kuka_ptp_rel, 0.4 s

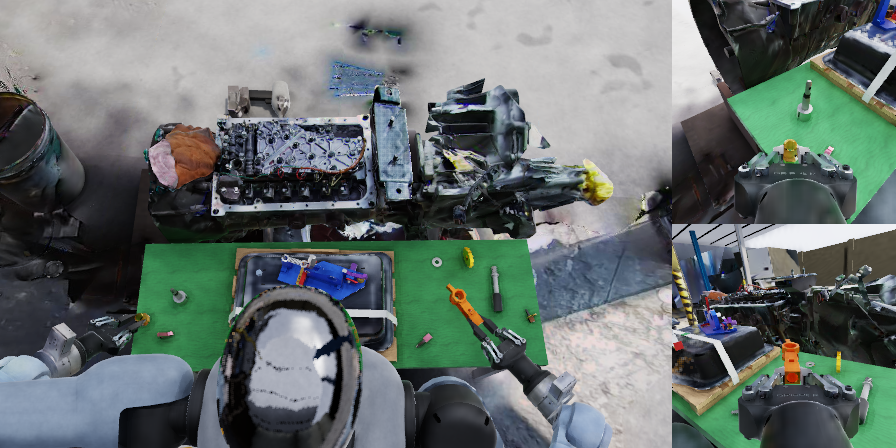R joints -118 63 69 103 41 12 -63, 236 -350 583, 75 61 -27, 60 -79 -11, 22. L joints 32 22 73 -112 -58 -32 10, 201 423 524, 58 -38 -72, -55 -83 0, 21. Camera -28 -38 1726, 38 1 -92, 6 -100 1

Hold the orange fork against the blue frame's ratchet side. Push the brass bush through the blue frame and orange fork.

R: PTP_REL {A1 -0.32, A2 -5.35, A3 2.13, A4 4.22, A5 2.73, A6 -6.46, A7 -1.46}
R: GRIP(0.0)
L: PTP_REL {A1 -3.34, A2 1.68, A3 1.47, A4 -1.11, A5 1.43, A6 1.39, A7 0.60}
L: GRIP(0.0)
